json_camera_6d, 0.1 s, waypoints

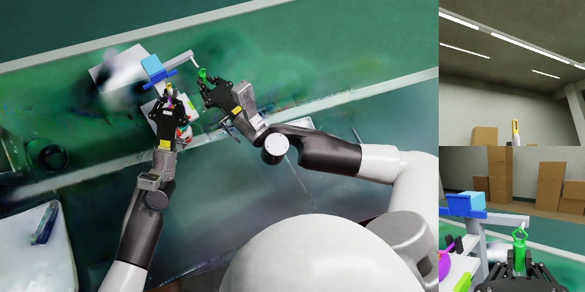R -37 -169 907, -66 -71 25, 75 -63 21, 17. L -109 -117 785, 15 -91 -38, 98 18 -6, 12. Camera 1059, 0 -32 -95
{"right": {"position": [-0.037, -0.169, 0.907], "rotation": [-0.008, -0.329, -0.944, 0.749, -0.628, 0.213], "gripper": 0.017}, "left": {"position": [-0.109, -0.117, 0.785], "rotation": [-0.122, 0.368, -0.922, 0.982, 0.182, -0.057], "gripper": 0.012}}

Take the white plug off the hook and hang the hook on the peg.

{"right": {"position": [-0.045, -0.180, 0.917], "rotation": [-0.010, -0.329, -0.944, 0.749, -0.628, 0.211], "gripper": 0.000}, "left": {"position": [-0.110, -0.117, 0.785], "rotation": [-0.122, 0.368, -0.922, 0.982, 0.182, -0.057], "gripper": 0.000}}
